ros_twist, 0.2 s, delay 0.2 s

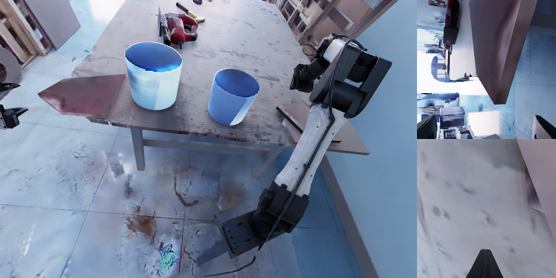R 419 -706 94, 40 -23 -89, -80 37 -46, 0. L 542 230 43, 59 -76 -27, -29 11 -95, 71. Camera -28 -34 507, 51 -39 -77, -37 -91 21

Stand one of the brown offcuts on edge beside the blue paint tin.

right_twist: {linear: {x: 0.007, y: -0.017, z: -0.038}, angular: {x: 0.05, y: 0.02, z: -0.06}}
right_gripper: {position: 0.000}
left_twist: {linear: {x: 0.020, y: -0.026, z: -0.020}, angular: {x: 0.05, y: -0.12, z: -0.10}}
left_gripper: {position: 0.070}
